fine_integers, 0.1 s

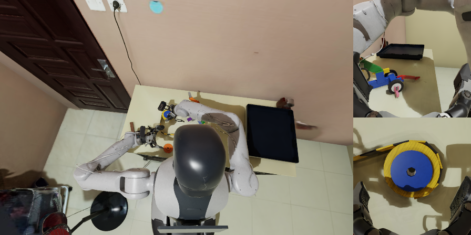R 483 122 53, 18 47 -86, 91 -41 -3, 120. L 251 137 264, 0 -94 34, -100 0 0, 120. Camera 26 56 1227, 34 1 -94, -1 -100 -1
48320,12156,5325,-23319,-14967,-6058,11985,25054,13693,26419,9472,-9463,13542,12023

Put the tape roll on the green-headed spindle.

48515,12522,3821,-23287,-14855,-6092,12036,25034,13671,26417,9452,-9472,13534,12024
